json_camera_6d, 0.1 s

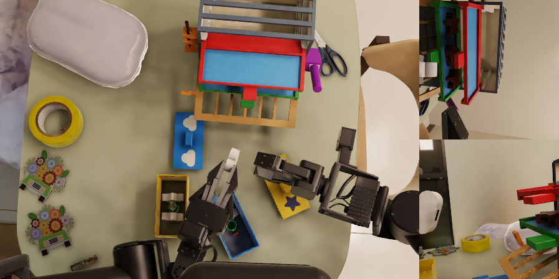R 98 50 982, -93 -31 18, 8 31 95, 68. L 35 63 975, 39 -89 25, 92 36 -16, 16. Camera 1168, 0 -22 -97
{"right": {"position": [0.098, 0.050, 0.982], "rotation": [0.351, -0.898, 0.267, 0.075, 0.311, 0.948], "gripper": 0.068}, "left": {"position": [0.035, 0.063, 0.975], "rotation": [-0.054, -0.290, -0.956, 0.918, 0.363, -0.162], "gripper": 0.016}}

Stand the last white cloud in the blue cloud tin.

{"right": {"position": [0.117, 0.047, 0.980], "rotation": [0.318, -0.941, 0.120, 0.187, 0.186, 0.965], "gripper": 0.068}, "left": {"position": [0.037, 0.077, 0.975], "rotation": [0.069, -0.380, -0.922, 0.885, 0.449, -0.119], "gripper": 0.000}}
